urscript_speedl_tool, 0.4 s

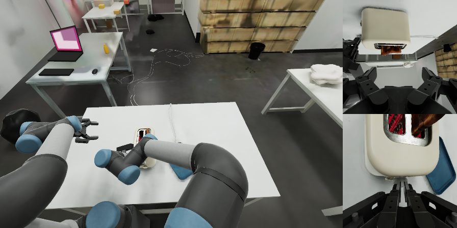R -184 825 338, 37 88 28, 91 -40 5, 7. L -423 670 463, 85 44 28, -28 -7 96, 85. Camera 973, -1 75 66, 100 1 0

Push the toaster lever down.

speedl(in_tool([-0.010, -0.019, 0.042, 0.00, 0.00, 0.00]), a=5) # right
rq_move(233) # right
speedl(in_tool([0.000, 0.000, 0.000, 0.00, 0.00, 0.00]), a=5) # left
rq_move(0) # left
